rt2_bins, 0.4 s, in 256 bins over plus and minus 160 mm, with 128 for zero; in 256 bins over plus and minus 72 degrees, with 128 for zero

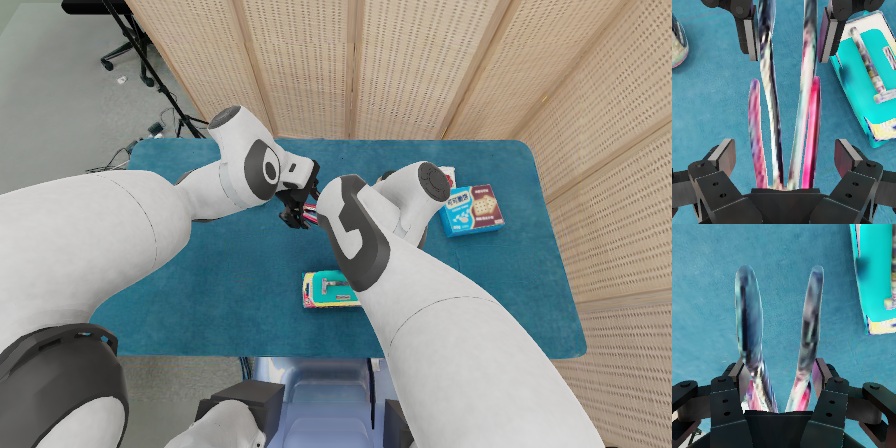R 520 30 169, 10 42 -90, -98 21 -1, 48. L 542 119 163, -10 -42 -90, -98 20 1, 76. Camera 240 16 860, 37 5 -93, 13 -99 0

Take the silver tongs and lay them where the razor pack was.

0 128 128 128 128 128 128 230 128 128 129 128 128 128 26
